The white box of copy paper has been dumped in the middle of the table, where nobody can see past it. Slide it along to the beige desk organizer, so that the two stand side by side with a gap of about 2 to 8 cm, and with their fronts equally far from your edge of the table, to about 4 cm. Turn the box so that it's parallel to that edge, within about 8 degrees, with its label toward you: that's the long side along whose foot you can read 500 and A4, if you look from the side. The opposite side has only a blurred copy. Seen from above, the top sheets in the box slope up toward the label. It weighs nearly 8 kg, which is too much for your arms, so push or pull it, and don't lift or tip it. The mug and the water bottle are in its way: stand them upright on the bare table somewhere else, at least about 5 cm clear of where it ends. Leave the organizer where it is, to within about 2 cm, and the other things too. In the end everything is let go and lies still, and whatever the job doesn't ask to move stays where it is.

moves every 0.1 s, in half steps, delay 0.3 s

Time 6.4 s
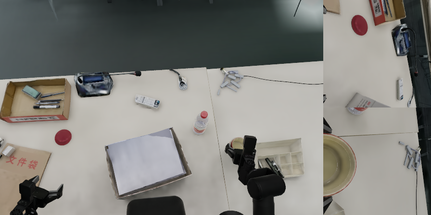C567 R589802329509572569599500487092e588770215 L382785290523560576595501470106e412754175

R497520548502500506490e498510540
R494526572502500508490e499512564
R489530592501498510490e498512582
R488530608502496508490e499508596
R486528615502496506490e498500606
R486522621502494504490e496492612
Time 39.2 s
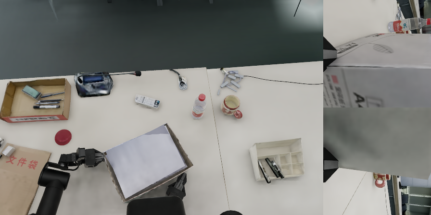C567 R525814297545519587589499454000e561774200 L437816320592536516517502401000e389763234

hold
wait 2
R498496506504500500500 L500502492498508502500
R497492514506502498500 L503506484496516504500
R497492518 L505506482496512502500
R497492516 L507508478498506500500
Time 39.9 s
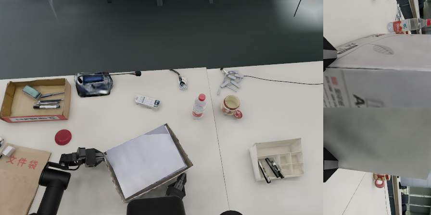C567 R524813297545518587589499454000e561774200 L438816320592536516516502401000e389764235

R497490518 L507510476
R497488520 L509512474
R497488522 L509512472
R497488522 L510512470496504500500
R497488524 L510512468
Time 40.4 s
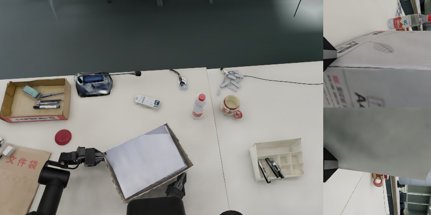C567 R524813297547517587588498453000e561774200 L437816320592536513513502401000e389763236

R499488524 L510512468496504500500
R499488526504496502500 L510512468496502498500
R499488528504496502500 L510512466494502498500
R498488530504494500500 L510512464494502498500
R496488530504494500500e511508521 L512512465496502498500
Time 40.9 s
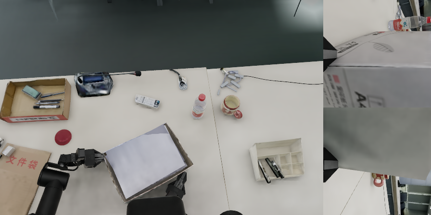C567 R525813298547518587588498453000e561774201 L437816319592536516516503401000e388763234

R496488530504494502500 L512512465496502498500
R496486532504496502500 L512512463496502498500
R496486530504494500500 L514512461496502498500
R494486532504492500500 L514512461496502496500
R494486532504492502500 L514512461496502496500
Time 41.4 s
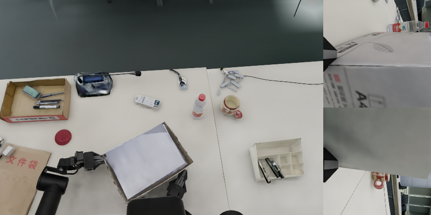C567 R526813301545519587589498454000e563775203 L436816317592534521521502402000e388762230

R494486532504490502500 L516512461496500496500
R494486530506490500500 L516512461496500498500
R494486530506490500500 L516512461496502498500
R500500500500500500500 L500500500500500500500
R500500500500500500500 L500500500
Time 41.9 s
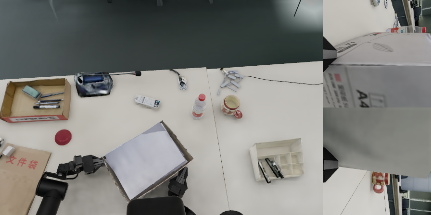C567 R526813304542520589590498457000e565775204 L436816315591531526527502404000e387762226

L502502496
R498500504 L502502496
L502500496
L502500496
R497494512504498500500 L505504488496504498500
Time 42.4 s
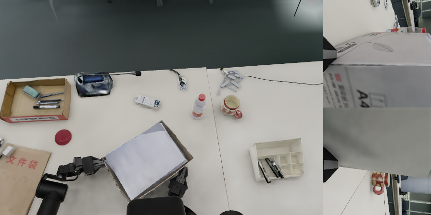C567 R526813304541519589591498459000e565775204 L436816314591531528529502404000e387761224

R495490518506496500500 L509506480494510498500
R495490520 L509508476496510500500
R495486520 L513510475498506500500
R495486522 L513510473
R493484522 L516512469496506500500
R493484524 L516512469496506500500
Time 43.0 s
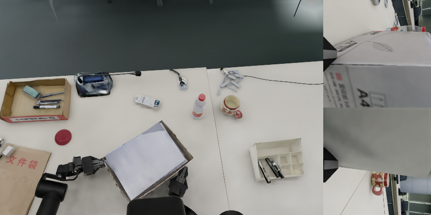C567 R526813305540519590591499459000e566775205 L435816313591531526527501404000e387761225

R493484522504496502500 L516512469496506500500
R493484522504494502500e511504519 L516512467496506498500
R493484524506494502500e513504519 L516512467496506498500
R493484524506494502500 L518512467496504498500
R493484522504492502500 L518512469
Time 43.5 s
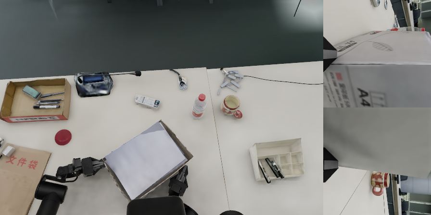C567 R526813306540519590591498460000e566775205 L435815312591531528529502404000e386761223

R493484524504492502500 L518512465496502498500
R493484526504492500500 L518512463
R491484528504490500500 L518512461496502496500
R491486528504490502500 L518512463496502496500
R491486528504490502500 L518512463496502496500
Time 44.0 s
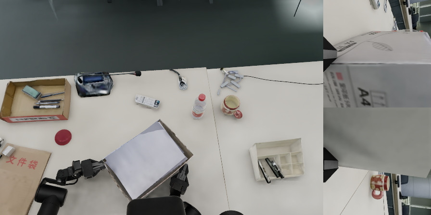C567 R527813308537520591593498463000e569775207 L435815311590529532533502406000e386760221

R500500500500500500500 L500500500500500500500
R500500500500500500500 L500500500500500500500
hold
R498500504 L502502496
hold
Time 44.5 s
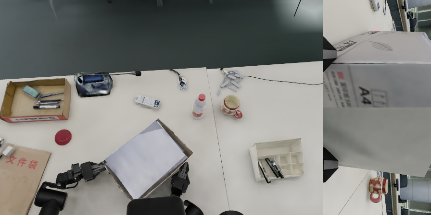C567 R527813310534519592594498465000e571775208 L435815309590527535536502407000e386760218

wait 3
R498496506502496500500 L507504488498504500500
R495492512506492500500 L511506481496508500500
R493490514506494500500 L513508477496508500500
R493488514 L517510473496508500500
R491488514 L520512471496506500500
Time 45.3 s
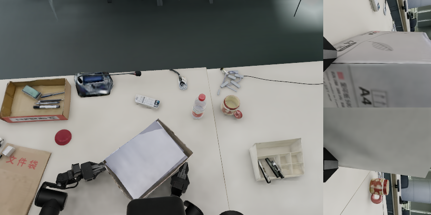C567 R527813310533520592594499467000e571775208 L435816309590527535536502407000e386760218

R491486516 L520512467496506500500
R491486516502496502500 L520512467496508500500
R491486516502496502500 L522514465496508498500
R491486516504494502500 L520512467496506498500
R491486516504494502500e511502517 L520512467496506498500
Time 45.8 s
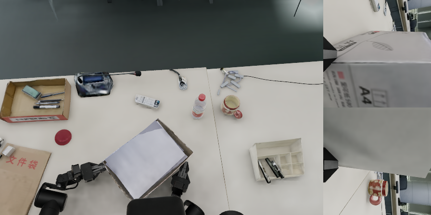C567 R527813311532519593595498468000e572775209 L435815308589527536537502407000e386760217

R491486516504492502500e513502517 L520512465496504498500
R491486518504492502500 L520512465
R491486518504492502500 L520512463496504498500
R491486520504492502500 L522512463496504498500
R491488520504492502500 L522512461496502498500
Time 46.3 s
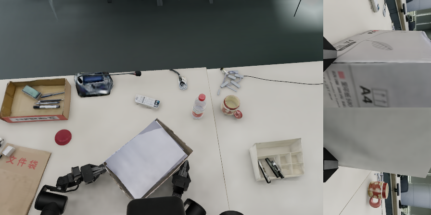C567 R527813312530520593595498470000e574775211 L435816307589526538539502408000e386759215

R493488522504490502500 L522512461496502498500
R493488522504490502500 L522512459498502496500
R491486520504490502500 L522512459498502496500
R491486520502490502500 L522510461496502498500
R491488520502490502500 L524510461496502498500
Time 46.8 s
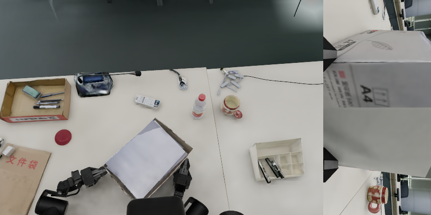C567 R527813315525520595597498475000e577775212 L435816304587524542543502410000e386759211

R491488520504492502500 L524510461496502498500
R491488520504492502500 L524510463498502498500
R491488520504490502500 L524510463498504496500
R491488518504490502500 L524510461498504496500
R489486517502490502500 L524510463496502498500
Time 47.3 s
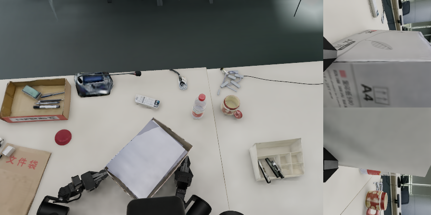C567 R528813317520520596598498480000e579774214 L436816301585522548549502413000e387758207

R489486517502490502500 L524510463496502498500
R489486519504490502500 L524510463498502498500
R489486519504490502500 L524508463
R489486519504490502500 L526508463498502500500
R489486517504490502500 L526508463498502500500
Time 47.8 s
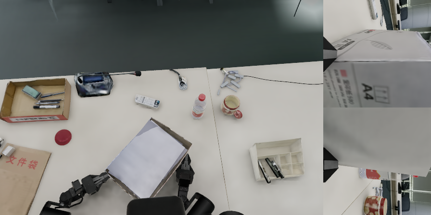C567 R528813320514521597599498486000e582773215 L437816298583520552553501415000e389758203

R487486517504490502500 L526508463496502498500
R487486519502492502500 L526508463498502498500
R487486519502492504500 L528508465
R487486517504490504500 L528508465498504498500
R487486517504490502500 L526506467498502498500
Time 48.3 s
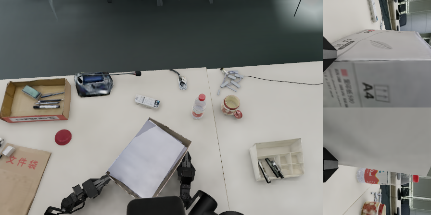C567 R528813323509521597600498492000e585772217 L438816295580519557558501418000e390757199

R487486517504490502500 L528506465498502498500
R485486517504490502500 L528506465498502500500
R485486515504490502500 L528506465498502500500
R485486515502490502500 L528506465498502498500
R485486515502490502500 L528506467
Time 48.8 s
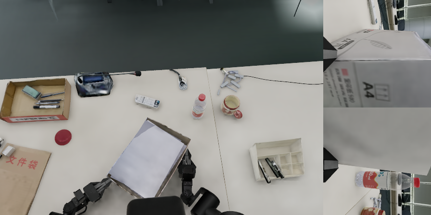C567 R528813326503522598600498497000e587772219 L439816292577517561562501422000e392756195

R483486513504490502500 L528506467498502498500
R483486513504490504500 L528506469
R481486513504490504500 L530506468498502498500
R481486513504490502500 L530506468500502500500
R481488513504490502500 L530504468500502498500
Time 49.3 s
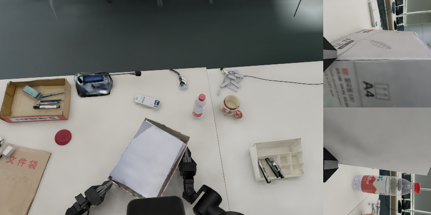C567 R527813328498522597600498503000e589771221 L440816289574516566566500425000e394756192

R481488511502490504500 L530504468498504498500
R481488509502490504500 L532504470498502498500
R480488509502488502500 L532504470
R479488511504488502500 L532504470500504500500
R479488511504490502500 L532504470500502500500
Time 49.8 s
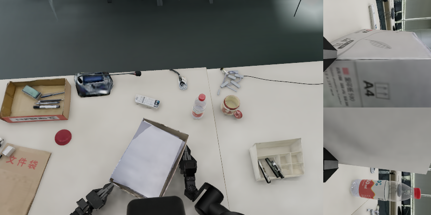C567 R526812331493522597600499508000e590771223 L441816287570515570571500429000e397756188

R480488509502490504500 L532504470498502498500
R478488509502490504500 L532504470498502498500
R478488509502488502500 L534504472
R478488509502488502500 L534504472500504498500
R478488507504490504500 L534504472500502498500
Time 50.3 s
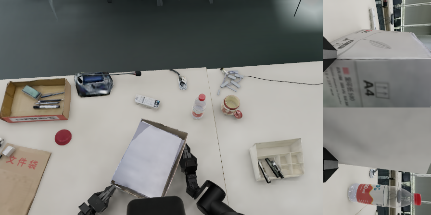C567 R525812333487522597599499513000e591770225 L443815284566514574574500433000e400755185

R476488507504490504500 L534504472500502498500
R476490507502488502500 L534504472500502500500
R476490507502488502500 L536504472500502500500
R476490507502488504500 L536504472498504498500
R476490505502488504500 L536504472498504498500
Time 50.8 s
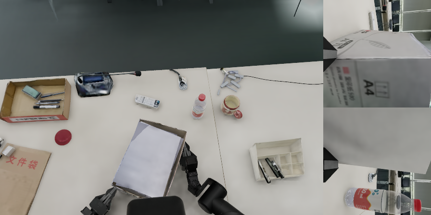C567 R524812335482522596598498519000e592770227 L444815282562512578578501438000e404755182

R476490505502488504500 L536504472500504498500
R474490505502490504500 L538504472500504498500
R474490505502490502500 L537504474498504498500
R474490505502488502500 L537504474498502498500
R474490503502488504500 L540504472500502498500
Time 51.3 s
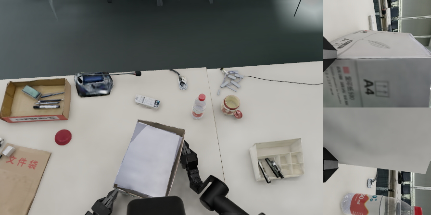C567 R523812337476522595597499525000e593769229 L446815279558511581581501442000e407755179

R474490503502488504500 L540504472
R472490503502488504500 L539504474500504500500
R472492503502488504500 L539504474500502500500
R472492501502488504500 L539504474
R472492501502488502500 L539504476498504498500
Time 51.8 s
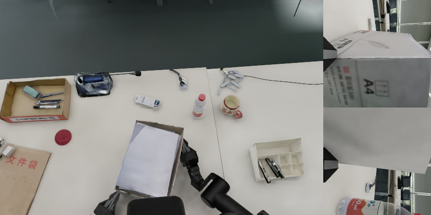C567 R522812340471522593595498530000e594769231 L448815277553509584585500447000e412755176

R472492501502488502500 L539504476498504498500
R472492499500488504500 L541504474500504498500
R474492497500492504500 L537504478500506498500
R474492497502492504500 L537504480498506498500
R472492497502490504500 L537502480498506500500e496496498
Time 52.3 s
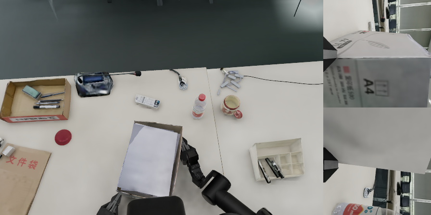C567 R520812342466522591594498535000e594769233 L450815275548509587587500451000e416755174

R472492497502490502500 L539502478e494496500
R472492497500490502500 L541504478500508498500
R470492496500490504500 L541504478500506498500
R472492497502490504500 L539504480
R472492495502490504500 L539502480500506500500e496498500
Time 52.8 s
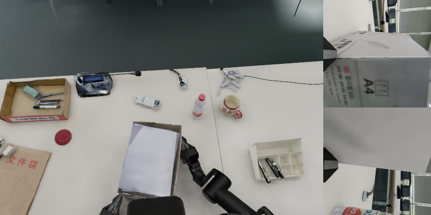C567 R520812343463522590592498538000e594768235 L451815274545508589589500454000e417755174

R472492495502492504500 L539502480500506500500e494498502
R474492493500492504500 L535504484498510498500
R476494491500494504500 L529504487498512498500
R476494491502494504500 L527502489500510500500
R476494491502494504500 L522502491500510500500
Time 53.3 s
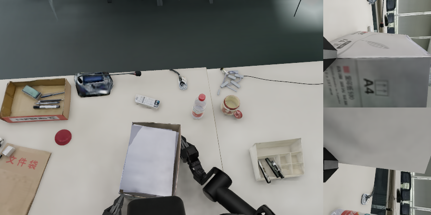C567 R519812344460522589591498541000e594768236 L452815273542507590591500458000e417755173

R478494491500494502500 L522502491498510500500
R478494491 L524502491498508500500
R476494491500494504500 L525502489500508500500
R476494491502496504500 L524502491500508500500e494502504
R476494491502496504500 L524502491500508500500
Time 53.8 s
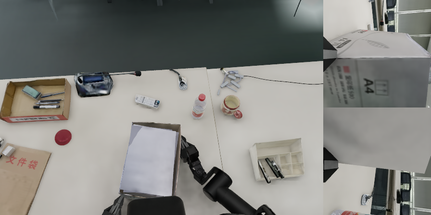C567 R519812344460522589591498542000e595768236 L453815273544507590590500456000e416755174

R476494491500496504500 L525502489500508500500
R476494491500496504500 L525502489500508500500
R476494491500496504500 L524502491498508500500
R476494491500494504500 L524502491498508500500
R476494491500494504500 L525502489500508500500
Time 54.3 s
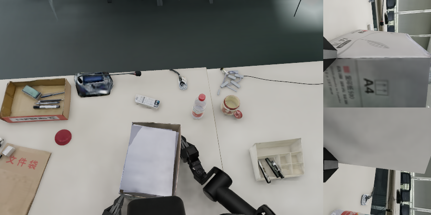C567 R519812344460522589591498542000e595768236 L453815273544507590590500456000e415755174

R476494491500494504500 L525502489500508500500
R476494491502494504500 L524502491500508500500
R476494491502494504500 L524502491498506500500
R478494491 L525502489498506498500
R476494491 L525502489500508500500
R476494491 L524502491500508500500
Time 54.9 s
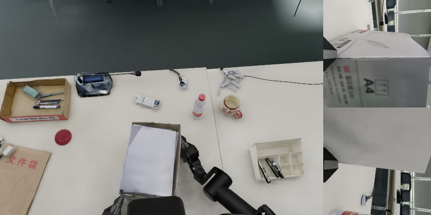C567 R519812344460521589591498542000e595768236 L453815273544507590590500456000e415755174

R476494491 L524502491500508500500
R476494491 L525502489500508500500
R488496495500498502500 L519502491500508500500
R498498502 L512502493498508500500
R498498502 L512502493498508500500
R496498500 L502502494500506500500
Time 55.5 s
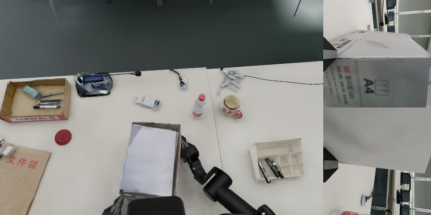C567 R519812344459521589591498542000e595768236 L453815273543507590590500456000e415755174

R496498500 L490500497
R496498500 L490502499
R496498500 L491502514500504500500
R496498498 L493502526
R496498498 L492500534500506500500
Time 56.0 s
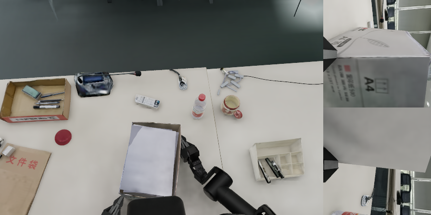C567 R519812344459521588590499543000e595768236 L452815272547507588588500453000e413754175

R496498500 L496498534500506500500
L494498530502506500500
L501498516
L504500508
L508502502
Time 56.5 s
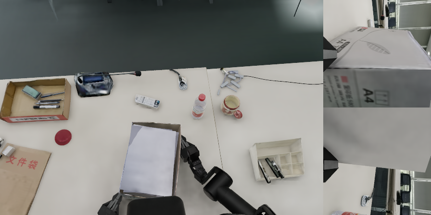C567 R519812344458521588590499543000e595768236 L451816277550508586586499449000e410756178

L506500502
R490494497 L510500501
R482488497 L512498499
R478486497 L514498495
R474484497 L518498493
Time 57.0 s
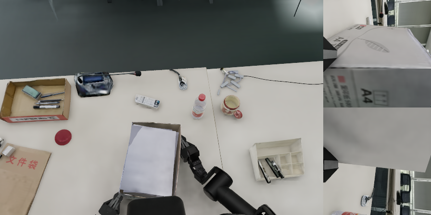C567 R519812344459521589590499543000e595768236 L453816278552507585585499448000e410757179

R472482497 L520498493
R470482496 L522498491
R468482496502496504500 L524498491500504500500
R468480496502494506500 L525498489
R468482498504492506500 L527498489500504500500
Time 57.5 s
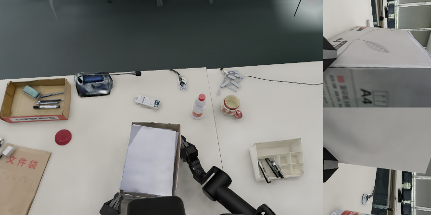C567 R518812344461523589591498541000e594768236 L453815278549507587587499451000e411757178

R468482498504490504500 L527498489
R466482498502490504500 L529498487502504500500
R466484498502488504500 L529498487502502500500
R464484498502488504500 L531498486
R464486500502488504500 L533498486500504500500
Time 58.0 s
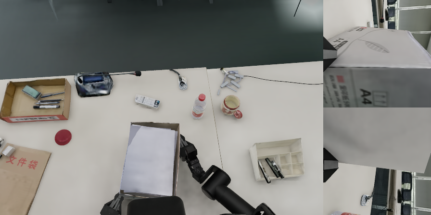C567 R517812345460523589591498541000e594769237 L453815278547507588588499453000e413756177

R500500500500500500500 L500500500500500500500
R500500500500500500500 L500500500500500500500
R504498492
R504500492
R504500494
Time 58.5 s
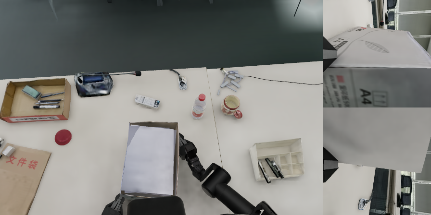C567 R516811347457522588590498544000e594769239 L454815277544507590590499456000e415756176

R504504498
R504504498
R494500498500496502500 L510500497500504502500
R486496497500492504500 L518500493500508502500
R484494497500494502500 L522498491500508500500
R480492497 L527498489500506500500
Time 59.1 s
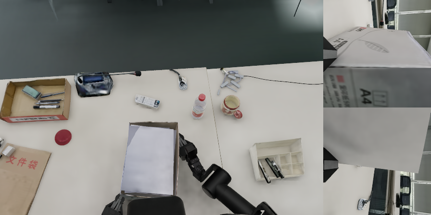C567 R516810346457522588589498545000e594768238 L454815277544507590590500456000e415756176

R478490495 L529498487
R476488495 L531498488500506500500
R474488495500494504500 L533498486500508500500
R472488495502492504500 L535498486500508498500
R472488497502492504500 L535498486500506498500
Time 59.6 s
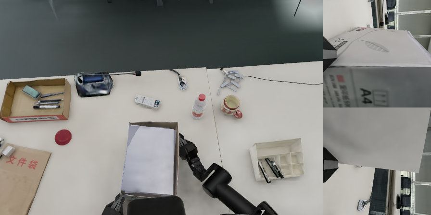C567 R516810346456522587589499545000e594768238 L454815277543507590590500457000e415756176

R472488497502492504500 L535498486
R470490496502490504500 L535498484500506500500e498500500
R468490496500490504500 L537498484500504500500e498498500
R468490498500488504500 L539498482
R466490498500488504500 L541498482500504498500
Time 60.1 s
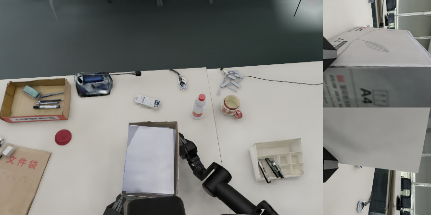C567 R515810347455522587589498546000e594768239 L455815277542507591591500458000e417756175

R466490498502488504500 L541498482
R466490496502486504500 L541498482500504498500
R466492496500486504500 L541498482500502498500
R466492496500486504500 L541498484e502500500
R464492496500486504500 L541498484500502498500e496500502
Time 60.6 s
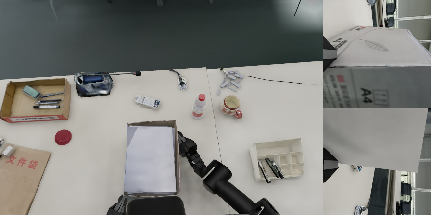C567 R514810349450522584586498551000e594768241 L457815276538507592592501462000e418756174

R464494494500488504500 L543498484
R464494494500488504500 L545500484500504498500
R464494494500486504500 L543500484500502498500
R462494494500486504500 L543500484e502500500
R462496492500486504500 L543498484498504500500e494500502
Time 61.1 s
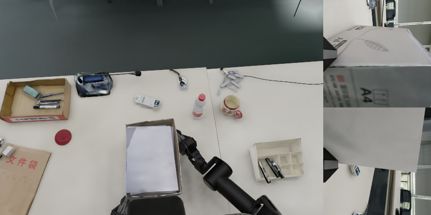C567 R512809351445522581583499556000e593768244 L459815274533507594594501467000e419756174

R460496492500486504500 L545498484498504500500
R460496492500486504500 L545498484
R460496490500486504500 L545498486500504498500
R461496488500486504500 L543498486500502498500
R459496488498486504500 L543498486e496504506
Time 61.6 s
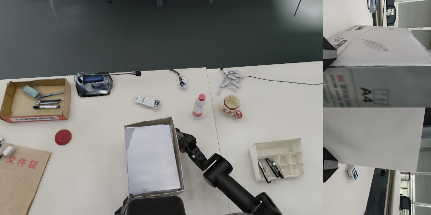C567 R510809353440522577579498561000e593768247 L462815273528507596596501472000e421756173

R459496488498486504500 L543498486500504498500e487506509
R459496488500486504500 L545498486500504500500
R459496488500484504500 L545498488
R459498486500484502500 L543498488500504498500
R457498486500486502500 L543498488e498506506
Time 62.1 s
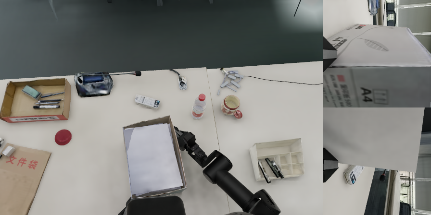C567 R507809355436522574575499566000e591768250 L465815272523507597597501477000e422756173

R457498486498486504500 L543496488e489506509
R457498486498484504500 L543496490500508500500
R457498484498484504500 L543496490500506500500
R457498484500484504500 L541496490500506498500e496506506
R457498484500484504500 L541496490500508498500e489506509
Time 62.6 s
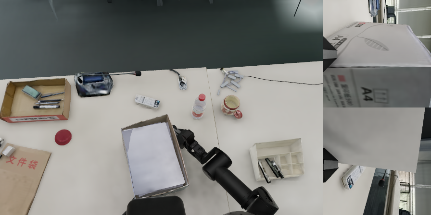C567 R505809356432522570572498570000e590768252 L468815271520507598598500480000e422757174

R457500484498484504500 L540496492500510498500
R455500482498484504500 L540494492500508498500
R455500482498484504500 L540494492502508500500
R457498482498484502500 L538494492502506500500e498508508
R457498482500484502500 L538494494500506498500e493508510
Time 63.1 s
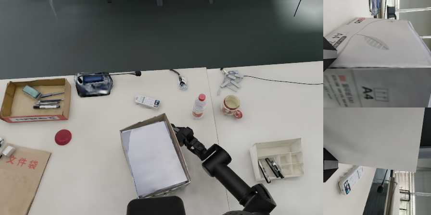C567 R502809358427522565566498575000e588768255 L472815270520508598598500480000e422758175

R500500500500500500500 L500500500500500500500
R500500500500500500500 L500500500
R505500490 L490500501
R506502492 L490500501
R502502494 L492502502
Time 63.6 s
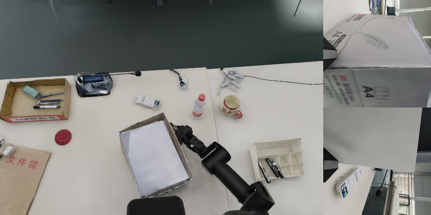C567 R501809359425521562563498577000e587768257 L474815270519508598598501481000e421758175

R502504498 L492502504
R502504498 L492502504
R502504498 L492502504
R512504503 L482502499
R520504507 L474502495
R522500507 L474500497494504502500
R524498509 L478500501490510503500
